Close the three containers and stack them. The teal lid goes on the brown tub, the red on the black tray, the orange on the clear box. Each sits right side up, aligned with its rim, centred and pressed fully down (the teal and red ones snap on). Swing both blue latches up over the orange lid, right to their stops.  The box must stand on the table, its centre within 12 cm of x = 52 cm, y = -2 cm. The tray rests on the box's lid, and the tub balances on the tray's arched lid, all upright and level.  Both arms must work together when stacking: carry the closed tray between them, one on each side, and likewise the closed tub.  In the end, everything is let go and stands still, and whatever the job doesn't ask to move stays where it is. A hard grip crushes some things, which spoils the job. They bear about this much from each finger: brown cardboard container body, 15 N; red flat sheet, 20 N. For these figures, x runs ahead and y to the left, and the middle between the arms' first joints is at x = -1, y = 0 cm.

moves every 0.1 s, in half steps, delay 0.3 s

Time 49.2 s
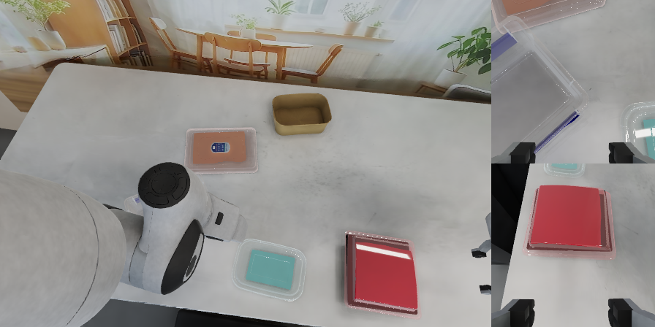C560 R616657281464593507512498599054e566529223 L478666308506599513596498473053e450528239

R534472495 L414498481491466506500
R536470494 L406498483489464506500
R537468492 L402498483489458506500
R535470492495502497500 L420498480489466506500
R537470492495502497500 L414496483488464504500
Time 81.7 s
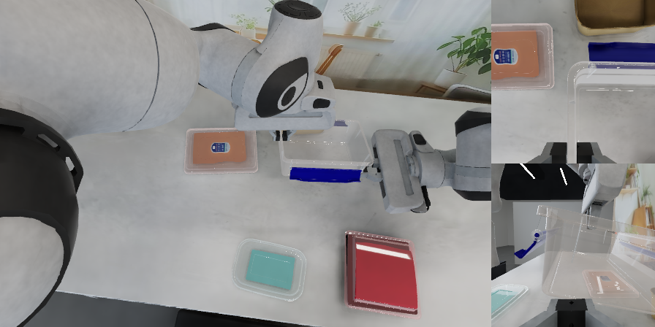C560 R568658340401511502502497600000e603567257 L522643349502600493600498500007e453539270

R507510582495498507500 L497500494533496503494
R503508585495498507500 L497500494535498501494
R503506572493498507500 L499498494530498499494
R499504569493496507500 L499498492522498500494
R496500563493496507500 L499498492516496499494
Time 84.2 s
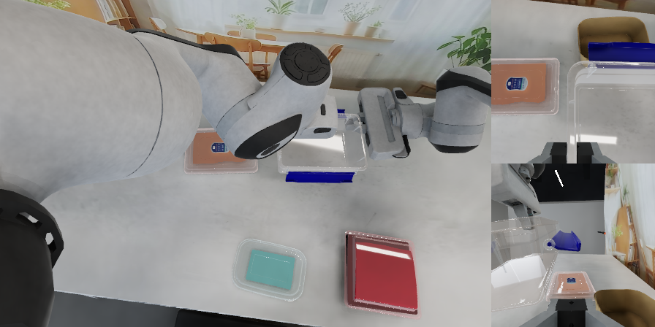C560 R566658371400509502502500600000e599588272 L521642348500597525600500502007e454534260

R500496500
R500496498
R497498496
R497498496
R497498496
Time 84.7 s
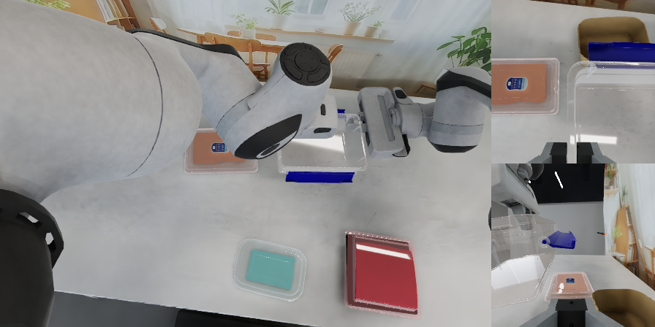C560 R566658372400508502502500600000e599590272 L521642348500597525600500502007e454534260

hold
hold
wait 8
R504502499
R504504501
R504504501
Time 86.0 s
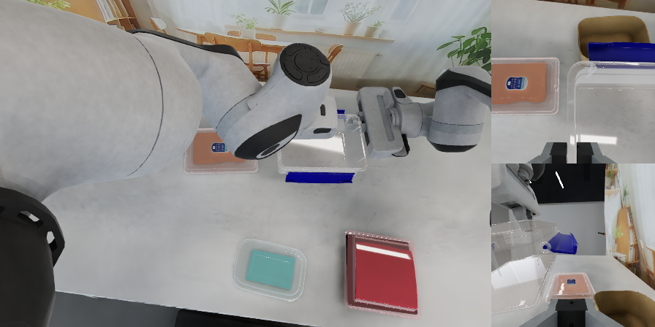C560 R565658372400508501501500600000e599589272 L521643348500597525600500502007e454534260

R504504501
hold
hold
R492502499
R484502499500498500500
R475500498
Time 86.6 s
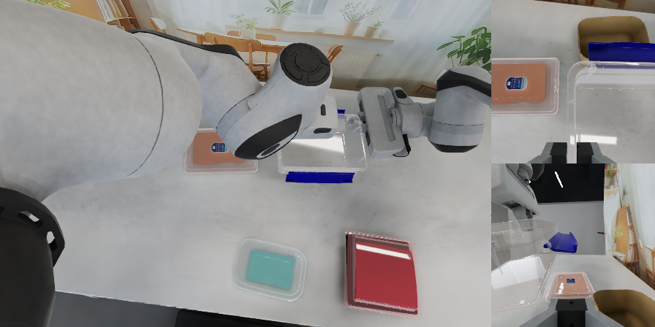C560 R566658372400509502502500600000e599589272 L521642348500597525600500502007e454534260

R469498499
R465496499502496500500
R464494500
R464494500
R465494499502496500500
R472488500
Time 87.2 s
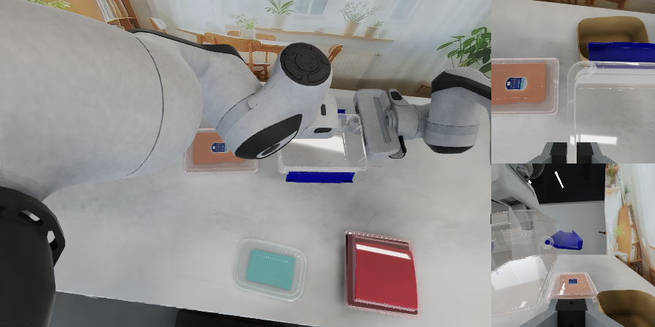C560 R563659371400508501501501600000e598588272 L521642349500597525600500502007e454534260

R478482502
R482476503
R487474506
R488474512
R491476520
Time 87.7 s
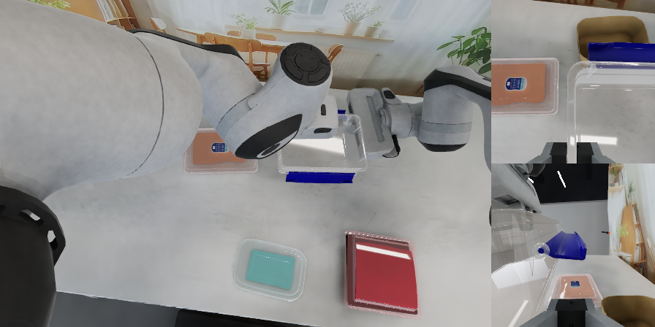C560 R559658370400509499499501600000e597587273 L521642349500597525600500501007e454534260

R492476524
R494476525
R494472527
R496468525
R497464521
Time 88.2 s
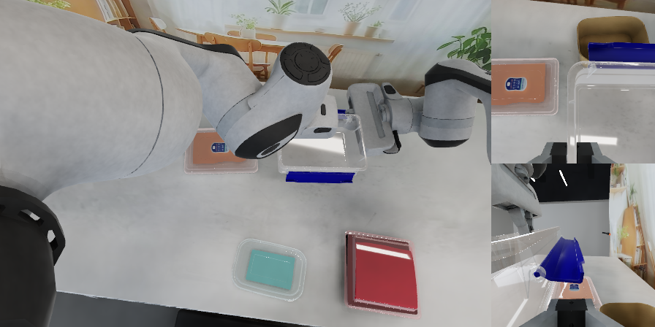C560 R558655371400510498498499600000e597585273 L521642349500597525600500501007e454534260

R497462517
R496470515
R496476513
R504492512
R510504513497500505500
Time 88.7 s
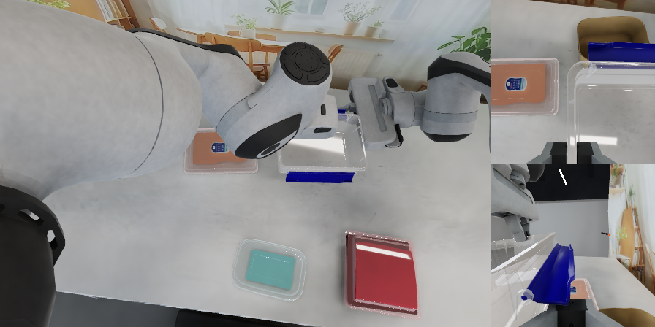C560 R558651373401511499499499600000e596584273 L521642349500597525600500501007e454534260

R524522512497500505500
R537540514497500505500
R540554496497500507500
R539560478497498507500
R533556454499496506500 L500502498496500499494
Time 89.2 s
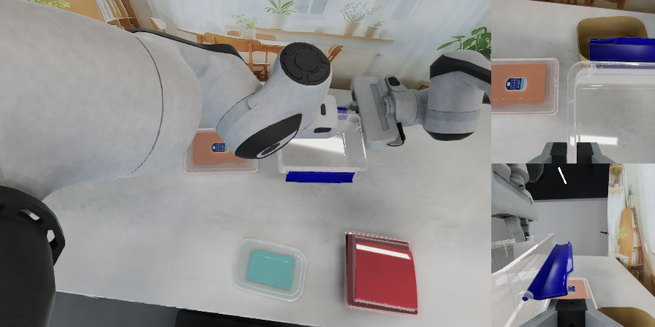C560 R560651374401512499499499600000e596584272 L521642349500597525600500501007e454534260

R529548439501496508500 L500502498492500499494
R518528422503496508500 L502502498480500499494
R508512412503496506500 L502500498469500499494
R502498400503496504500 L504498501463502498494
R497488395 L505498503459504498494
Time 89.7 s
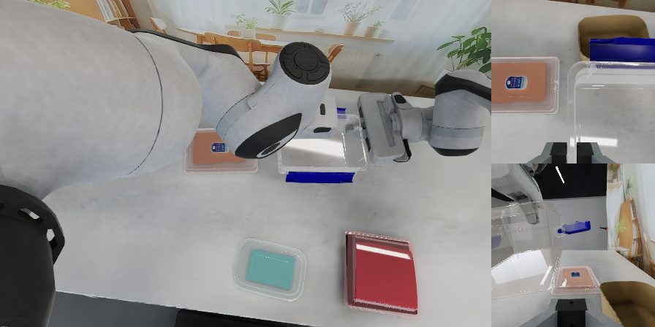C560 R567662368401511500500501600000e600587271 L520643348500597523600500502007e454535260

R497484419 L507500505469504497494
R497484417 L509502505467504497494
R494488414 L511502502465504496494
R493492432 L510502500471504497494
R494494426 L509500503469504495494
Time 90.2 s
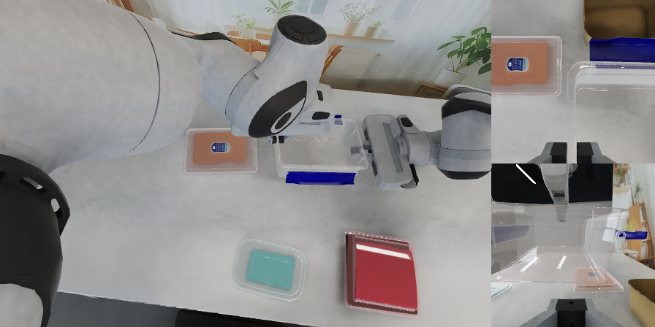C560 R568663352400508499499501600000e604580265 L520642347499600503600501504007e453536264

R496496424 L509500503467504495494
R498496438 L509500503473504494494
R494492438 L509500505481504495494
R491490445 L509500505487504494494
R488488447 L508500501489504496494
